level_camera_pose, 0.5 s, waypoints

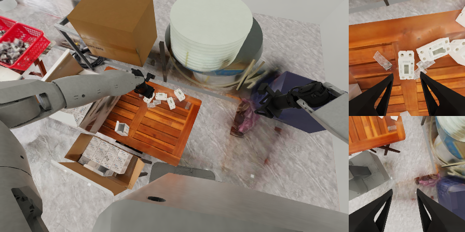R 398 600 271, -28 94 21, 61 0 79, 55. L -173 777 442, 8 99 13, 88 -1 -48, 59. Base. Head 9 69. Camera 873, 0 93 36, 100 0 0
R599650318472594521561500579055 L457694361508599513588499452059 B500500500 E500500

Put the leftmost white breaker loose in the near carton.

R599650318472594521561500579056 L458701362509599513588499452054 E500501
